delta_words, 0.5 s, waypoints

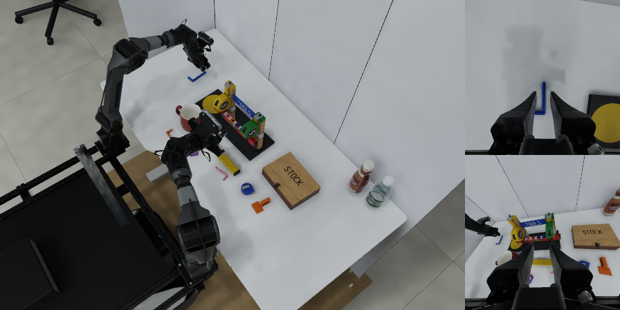R -36 1032 725, 56 48 67, 66 23 -71, 29. L -127 1238 1200, 19 97 18, 70 0 -71, 24. Camera 1291, 0 85 52, 100 0 0

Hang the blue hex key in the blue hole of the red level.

R right 0 tipaway 0 open 1 L right 9 down 39 away 8 tipaway 0 close 1
